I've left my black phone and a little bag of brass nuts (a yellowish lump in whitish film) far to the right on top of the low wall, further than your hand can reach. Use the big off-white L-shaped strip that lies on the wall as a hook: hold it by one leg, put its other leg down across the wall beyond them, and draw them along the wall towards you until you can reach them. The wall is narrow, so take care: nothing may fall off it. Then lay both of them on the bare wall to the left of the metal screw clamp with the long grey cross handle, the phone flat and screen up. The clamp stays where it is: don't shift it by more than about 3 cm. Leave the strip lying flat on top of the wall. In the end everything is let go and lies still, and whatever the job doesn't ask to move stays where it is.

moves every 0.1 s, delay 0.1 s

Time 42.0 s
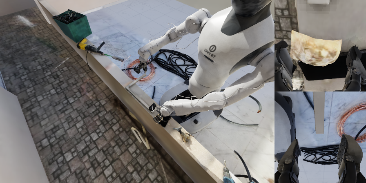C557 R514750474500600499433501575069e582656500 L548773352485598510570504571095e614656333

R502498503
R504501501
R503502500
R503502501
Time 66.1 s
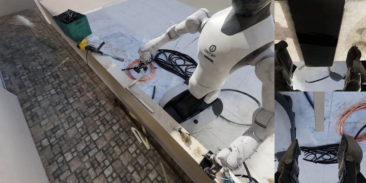C557 R515749475500600499433501574070e581654502 L636767261500600501435500576095e678654305

L501444501
L501444501
L501444500
L501467500
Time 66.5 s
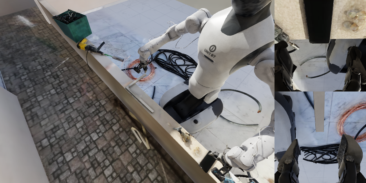C557 R515749475500600499433501574070e581654502 L636744261500600500435499576095e691644301

L501490500
L502501503
hold
hold
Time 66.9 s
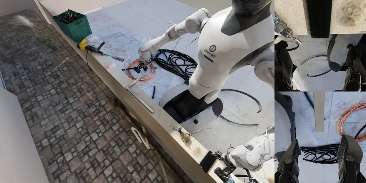C557 R515749475500600499433501574070e581654502 L636739261499600500435500576095e694640300

hold
hold
hold
hold
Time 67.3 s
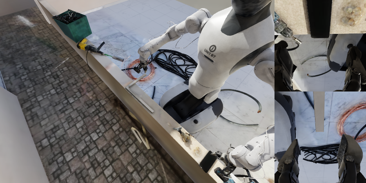C557 R515749475500600499433501574070e581654502 L636739261500600500435500576095e695640300

hold
hold
hold
hold
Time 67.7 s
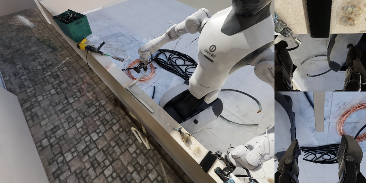C557 R515749475500600499433501574070e581654502 L637739261500600500435500576095e695640300

hold
hold
hold
hold
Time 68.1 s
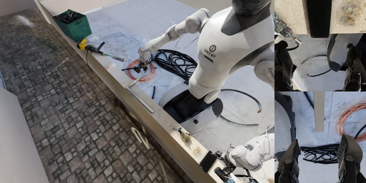C557 R515749475500600499433501574070e581654502 L637739261500600500435500576095e695640300

done
